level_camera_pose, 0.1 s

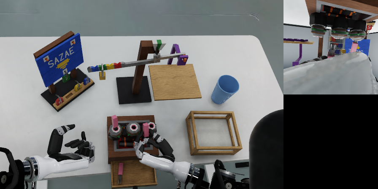R 105 726 306, -28 34 90, -94 8 -33, 13, tips -45 126 182, -48 163 201, -49 123 148, -68 130 137, -88 137 128. L -83 688 282, 12 23 97, 68 69 -25, 28, tips 36 111 189, 39 176 200, 43 125 148, 65 130 140, 85 134 133. Camera 850, 11 86 51, 99 -13 0
R526682326472534590406508467013t500500500i500500500m500500500r500500500l500500500 L479672321512523597568569475028t500500500i500500500m500500500r500500500l500500500

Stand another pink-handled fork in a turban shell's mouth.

R522678334472509596405511472000 L479672321512523597568569475026i500501500
